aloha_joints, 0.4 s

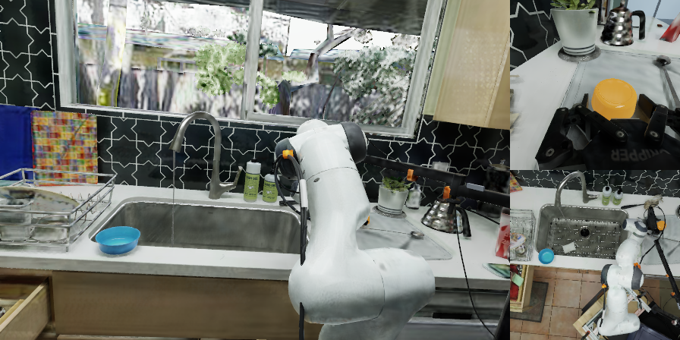R joints -34 46 -31 -93 -69 137 -57, 250 -739 12, -53 -76 -38, -82 57 1, 88. Camera -127 486 473, 60 -77 -24, -77 -63 10
[-0.594, 0.797, -0.538, -1.623, -1.197, 2.383, -0.994, 1.00]

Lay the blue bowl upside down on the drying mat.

[-0.595, 0.787, -0.543, -1.618, -1.200, 2.381, -0.995, 1.00]
